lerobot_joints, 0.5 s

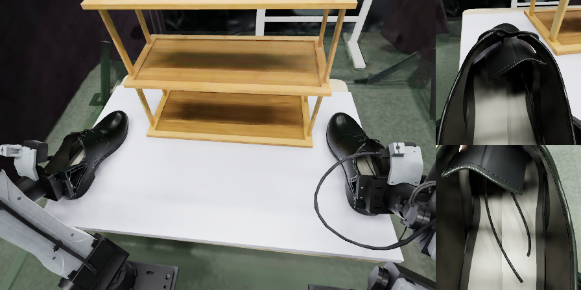R joints -23 51 11 -6 -22 -19, 245 -267 56, 74 9 -67, 10 -99 -2, 80. L joints 73 101 38 -15 70 74, 227 435 66, 92 -20 -33, -20 -98 5, 85. Camera -83 -5 561, 62 13 -77, 13 -99 -6
{"right_j1.pos": -22.9, "right_j2.pos": 50.7, "right_j3.pos": 11.2, "right_j4.pos": -6.2, "right_j5.pos": -21.5, "right_j6.pos": -19.3, "right_grip.pos": 82, "left_j1.pos": 73.2, "left_j2.pos": 100.9, "left_j3.pos": 37.9, "left_j4.pos": -15.5, "left_j5.pos": 70.0, "left_j6.pos": 74.5, "left_grip.pos": 87}

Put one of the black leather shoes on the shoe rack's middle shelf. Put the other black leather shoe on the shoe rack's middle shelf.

{"right_j1.pos": -22.1, "right_j2.pos": 49.0, "right_j3.pos": 13.1, "right_j4.pos": -6.9, "right_j5.pos": -21.5, "right_j6.pos": -18.0, "right_grip.pos": 40, "left_j1.pos": 72.5, "left_j2.pos": 97.3, "left_j3.pos": 39.0, "left_j4.pos": -15.9, "left_j5.pos": 70.9, "left_j6.pos": 72.9, "left_grip.pos": 45}
